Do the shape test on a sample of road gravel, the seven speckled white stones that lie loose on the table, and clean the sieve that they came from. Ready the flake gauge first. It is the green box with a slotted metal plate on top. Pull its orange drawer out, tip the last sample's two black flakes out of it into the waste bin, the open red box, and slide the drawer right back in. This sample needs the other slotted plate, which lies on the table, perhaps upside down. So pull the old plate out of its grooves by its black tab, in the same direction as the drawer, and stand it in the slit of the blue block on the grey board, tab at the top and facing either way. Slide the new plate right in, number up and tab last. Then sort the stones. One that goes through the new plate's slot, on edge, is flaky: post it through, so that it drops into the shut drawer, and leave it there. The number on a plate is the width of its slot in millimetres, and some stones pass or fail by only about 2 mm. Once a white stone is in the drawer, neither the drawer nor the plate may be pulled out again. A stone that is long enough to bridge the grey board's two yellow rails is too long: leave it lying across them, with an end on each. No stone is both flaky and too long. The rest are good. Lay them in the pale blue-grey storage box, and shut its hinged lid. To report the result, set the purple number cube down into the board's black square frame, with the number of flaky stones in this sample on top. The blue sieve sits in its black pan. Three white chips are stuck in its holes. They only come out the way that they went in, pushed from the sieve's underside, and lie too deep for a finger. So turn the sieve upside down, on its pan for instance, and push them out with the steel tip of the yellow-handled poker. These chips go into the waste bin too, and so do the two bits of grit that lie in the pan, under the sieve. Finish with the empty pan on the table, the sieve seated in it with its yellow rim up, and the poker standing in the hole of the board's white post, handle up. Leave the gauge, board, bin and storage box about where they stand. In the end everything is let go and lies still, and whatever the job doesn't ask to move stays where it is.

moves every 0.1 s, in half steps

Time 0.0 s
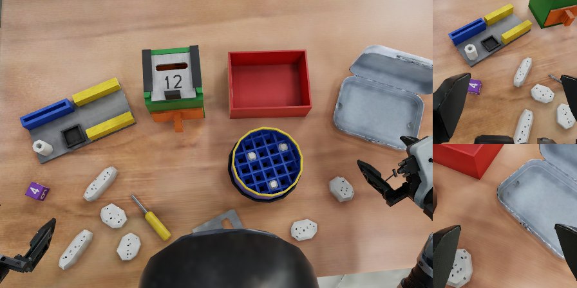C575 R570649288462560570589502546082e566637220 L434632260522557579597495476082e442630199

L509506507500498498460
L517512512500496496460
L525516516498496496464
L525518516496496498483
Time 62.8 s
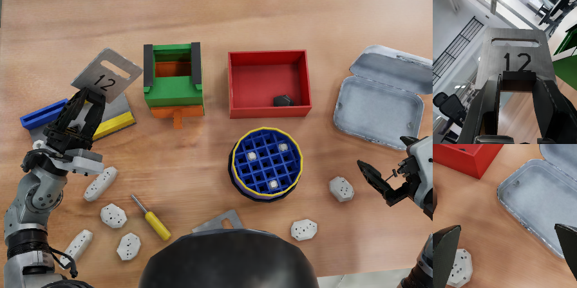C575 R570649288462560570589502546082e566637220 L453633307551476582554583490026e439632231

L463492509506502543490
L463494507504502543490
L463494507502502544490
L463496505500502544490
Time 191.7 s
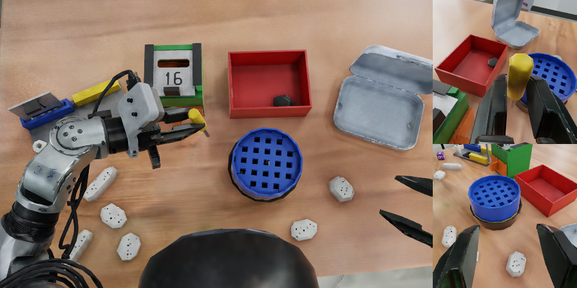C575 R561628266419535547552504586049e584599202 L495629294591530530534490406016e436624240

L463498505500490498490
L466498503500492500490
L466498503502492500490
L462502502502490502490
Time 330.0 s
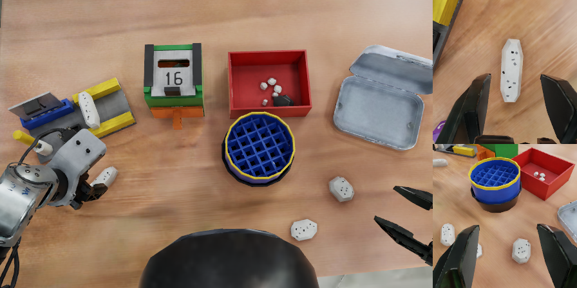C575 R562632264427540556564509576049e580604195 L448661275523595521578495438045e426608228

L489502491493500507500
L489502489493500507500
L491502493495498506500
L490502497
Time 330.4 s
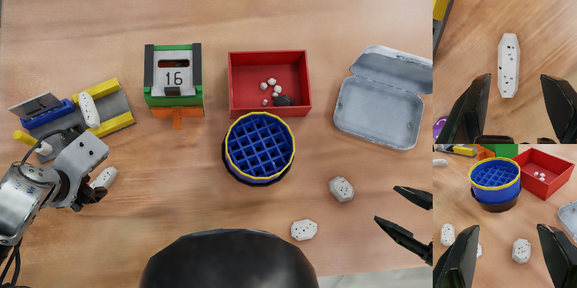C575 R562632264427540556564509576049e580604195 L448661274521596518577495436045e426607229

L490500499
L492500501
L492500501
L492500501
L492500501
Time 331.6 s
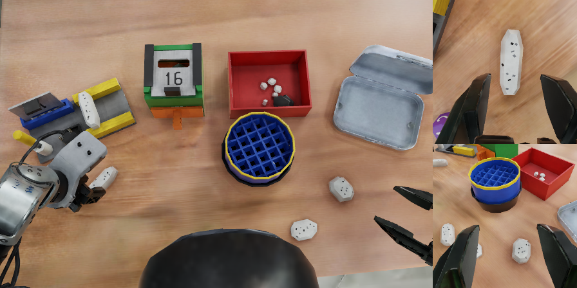C575 R562632264427540556564509576049e580604195 L447661274520596518578495438045e427608229

L502520504
L503532506500500502500
L506536505
L504532504
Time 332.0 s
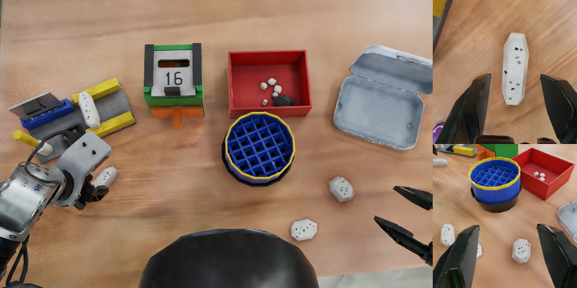C575 R562632264427540556564509576049e580604195 L447666275519597518578496438045e427610230

L504532502
L506530503
L506522503
L504518500
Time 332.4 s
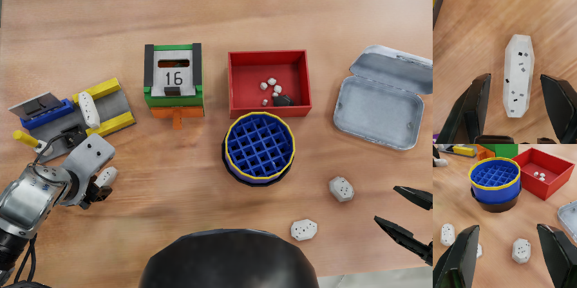C575 R562632264427540556564509576049e580604195 L447670275518597518579497438045e428613230

L504518500
L506514501502502498460
L504510498500502498460
L507506495498502498469
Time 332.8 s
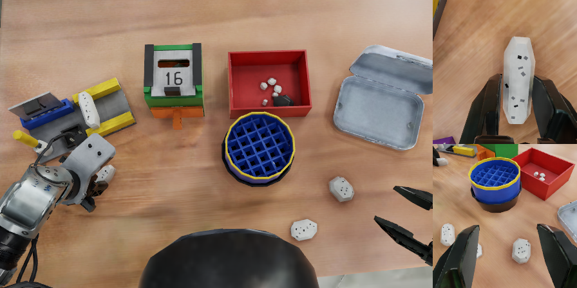C575 R562632264427540556564509576049e580604195 L447671276517596520579499438024e428614230

L507506493496502498477
L507506493496502498477
L507506493498502498477
L507490493
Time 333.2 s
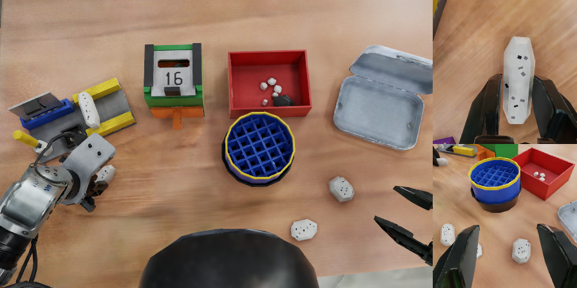C575 R562632264427540556564509576049e580604195 L447671276517596520578499438024e428613230

L507476495
L507454495
L506438501
L506454501
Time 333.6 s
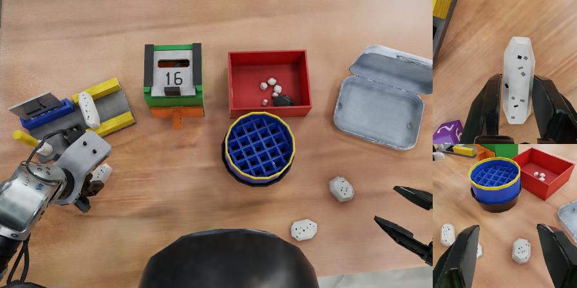C575 R562632264427540556564509576049e580604195 L447664276517597519578499438024e427610230

L508478499
L506494499
L504496500
L504498500
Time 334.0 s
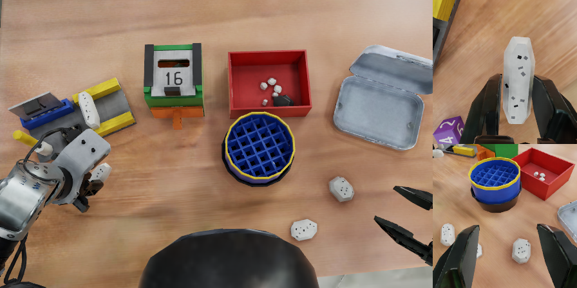C575 R562632264427540556564509576049e580604195 L447663275518597519578498438024e427609230

L504498500
L504498500
Le500490502
Le500490502
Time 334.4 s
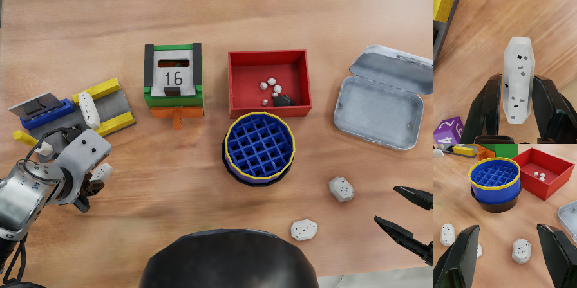C575 R562632264427540556564509576049e580604195 L448662275518596519578497437024e427609230

hold
hold
hold
hold
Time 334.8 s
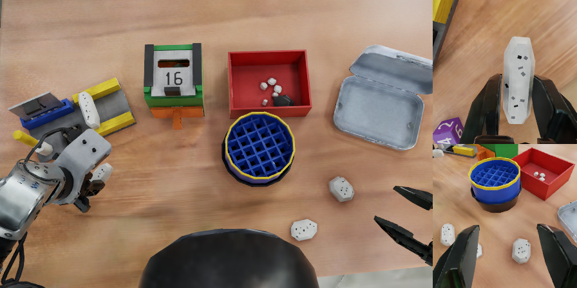C575 R562632264427540556564509576049e580604195 L448663275519596519578497437024e427608230

L497496512502494498490
L496490524506490497490
L495488532508488497490
L496490524508490497490
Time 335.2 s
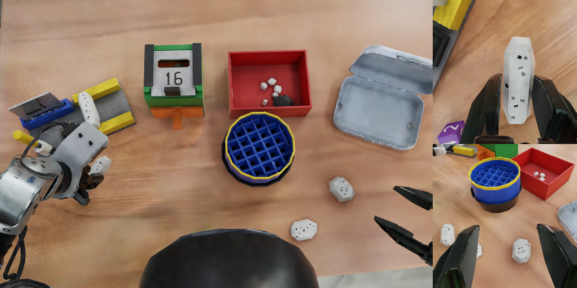C575 R562632264427540556564509576049e580604195 L448662279519595523581498441024e427609231

L496488526508490497490
L495486528508488497490
L497484534510488497490
L495484534510486497490e501494510
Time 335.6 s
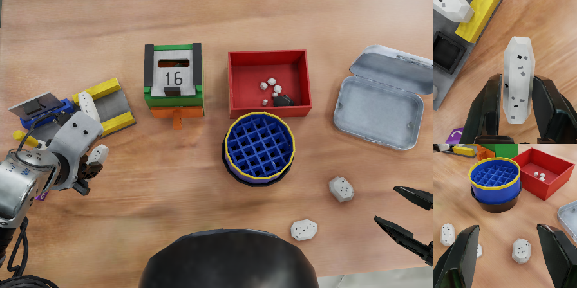C575 R562632264427540556564509576049e580604195 L447660284519594529584499446024e428610233

L495484534511486495490e501492508
L498488526509490495490
L500492524509490495490
L499488530510488497490
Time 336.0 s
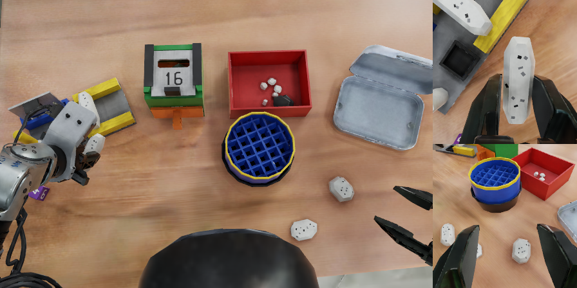C575 R562632264427540556564509576049e580604195 L446658288519592535588500452024e428610234

L498482538511486495490
L495482536510486497490
L495484534510486497490
L496488526508488497490e501494508
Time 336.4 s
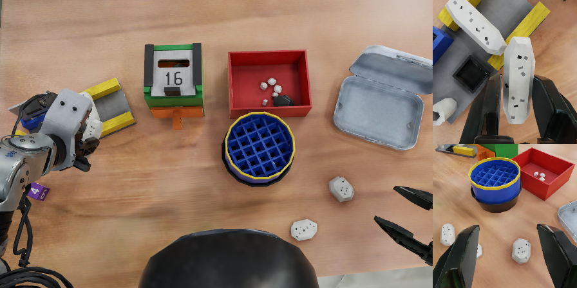C575 R562632264427540556564509576049e580604195 L446656294517589541592501460024e429611237

L497486528508488497490e501492512
L497486530508486497490
L501488534508484497490
L499486534508484497490
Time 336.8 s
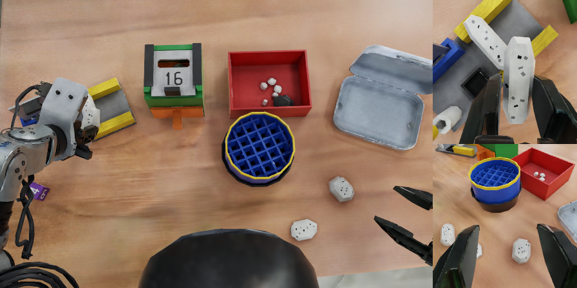C575 R562632264427540556564509576049e580604195 L445655299515587547595501468024e430612239

L495484534508484497490
L495484534508482499490
L497486536506480499490
L499486536506480499490e510494525
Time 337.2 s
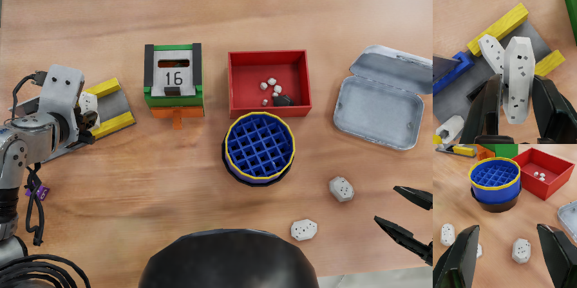C575 R562632264427540556564509576049e580604195 L444653305510585551598502478024e432613243

L497486536506480499490e510490523
L497490528504484498490
L503496528502484498490
L503494532500480502490
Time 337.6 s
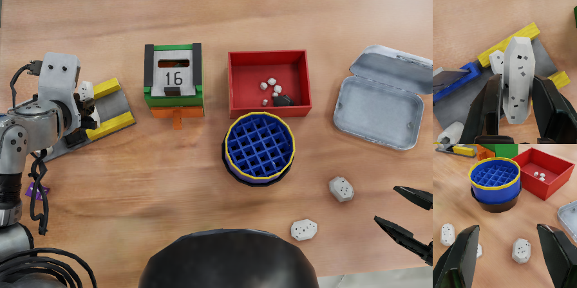C575 R562632264427540556564509576049e580604195 L443652310504584554599502490024e434613247

L507494535500476502490
L503494526498480502490
L506498525496478502490
L508498525496476502490
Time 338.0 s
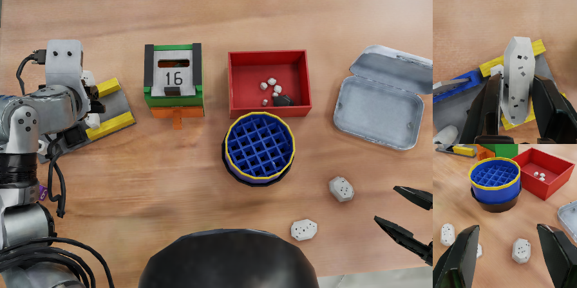C575 R562632264427540556564509576049e580604195 L444653315495586551600504504024e439614252

L514502523494474499490e527492533
L507498515496482500490e514488519
L511500511494482499490
L517504508492484497490
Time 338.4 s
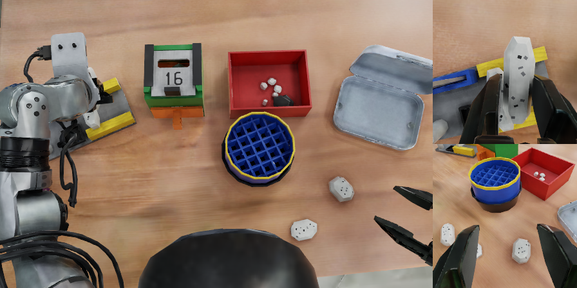C575 R562632264427540556564509576049e580604195 L445654317488588546598505517024e443614256

L523504510492482495490
L515498511494484495490
L515498507495486493490
L514496503495486493490
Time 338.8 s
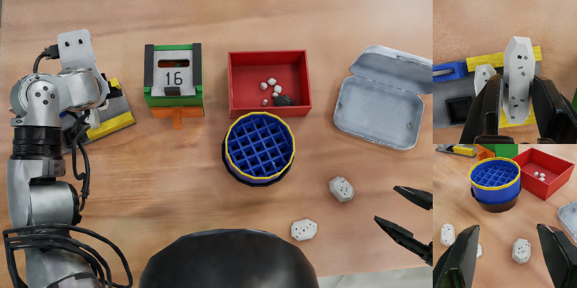C575 R562632264427540556564509576049e580604195 L447656317486591539596504527024e447613259

L516498502495488493490
L518494504497490494490
L516494506497492494490
L516494506499492494490
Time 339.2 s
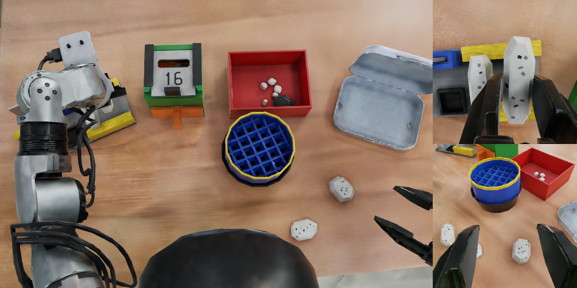C575 R562632264427540556564509576049e580604195 L448658316486593534594502534024e449614261

L514492505499494494490
L514492503499496494490e517504508
L514494501499496494490e517504508
L510492501498496496490
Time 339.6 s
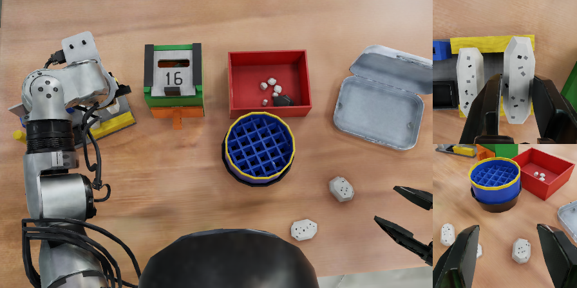C575 R562632264427540556564509576049e580604195 L450658315489595531592499538024e451615262

L502492500498494498490
L510494501498498498490
L514492503498498496490
L514490505501498494490
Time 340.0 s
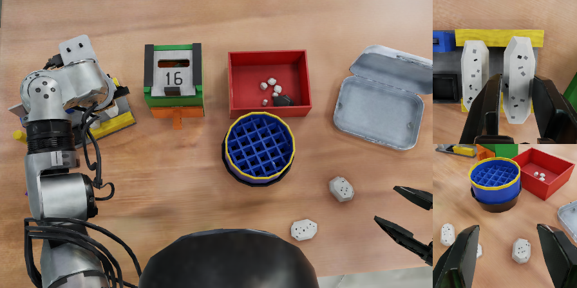C575 R562632264427540556564509576049e580604195 L450659314489596526591499542024e451615262

L514492503499496494490
L514490505
L513490507
L511486511
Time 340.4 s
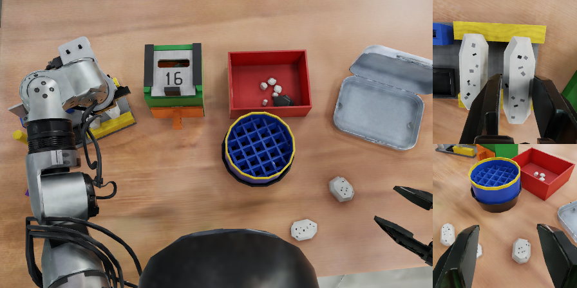C575 R562632264427540556564509576049e580604195 L450660313490597524589498545024e452615262

L509488511
L509488509
L507488509
L507488509
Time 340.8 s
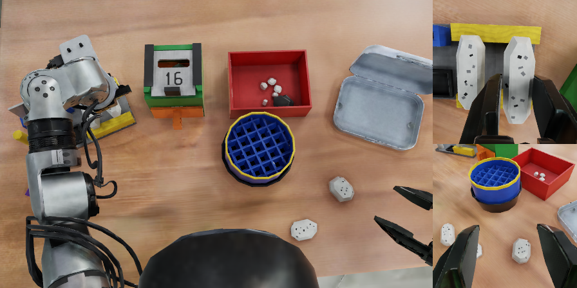C575 R562632264427540556564509576049e580604195 L451659314491596525590497544024e452615262

L506494505
L504496502
hold
hold
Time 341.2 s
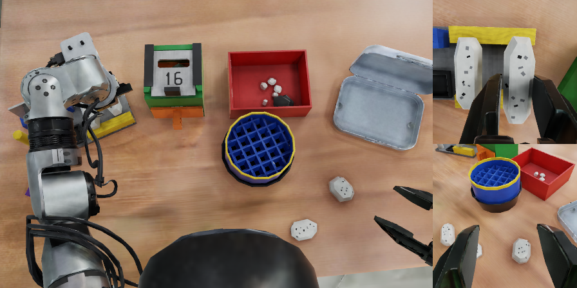C575 R562632264427540556564509576049e580604195 L452658314491596526590497544024e452614262

hold
L500506500
L500508500
L498512500
L496514498496498502490
L496514496
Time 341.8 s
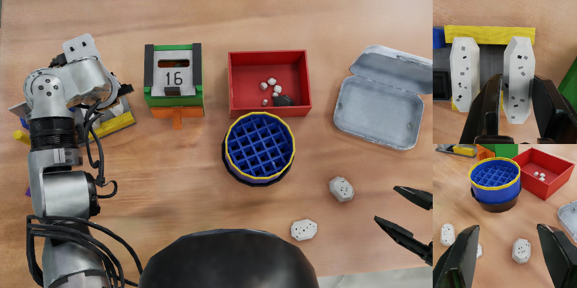C575 R562632264427540556564509576049e580604195 L452660314491596526590497543024e452614262

L496512498
L498510500
L498512500
L498510500
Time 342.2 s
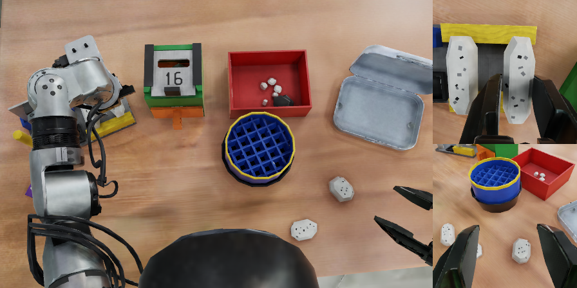C575 R562632264427540556564509576049e580604195 L452661315491596525590497543024e453614263

L496512498
L496512498
L496512498
L496512498
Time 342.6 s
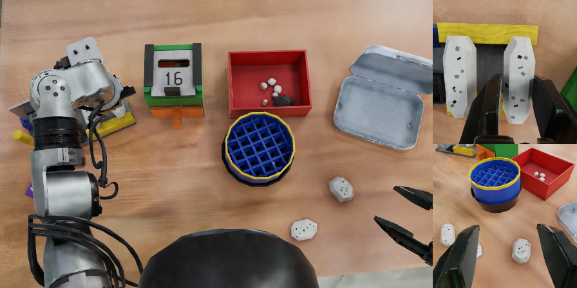C575 R562632264427540556564509576049e580604195 L452662314491596525590497543024e453615263

L496512498
L496510498
L496506498
L496506498
